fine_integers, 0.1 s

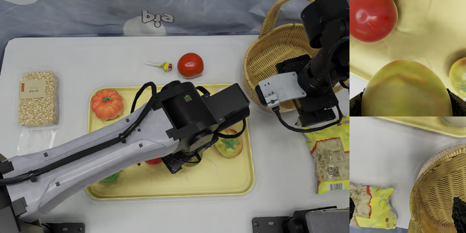R 269 -274 168, -4 -1 -100, 97 23 -4, 93. L 180 -40 131, 2 -4 -100, 57 -82 4, 66. Camera 55 -7 721, 32 -2 -95, -3 -100 1
26910,-27361,16834,-19385,-24431,442,9328,17973,-4004,13126,29569,9282,174,6626

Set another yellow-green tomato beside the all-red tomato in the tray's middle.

26386,-27355,17253,-19253,-24648,194,9400,19455,-4452,11990,29333,11220,-3,6041
